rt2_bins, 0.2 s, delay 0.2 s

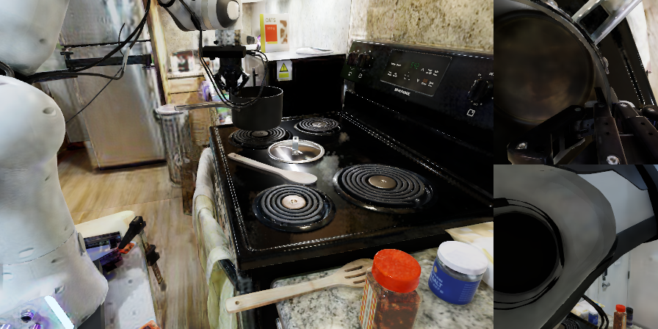R 537 470 143, -3 1 -100, -74 67 3, 5. Camera 155 -475 394, 36 82 -45, 90 -43 -6

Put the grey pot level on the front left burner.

0 128 131 118 128 128 129 254
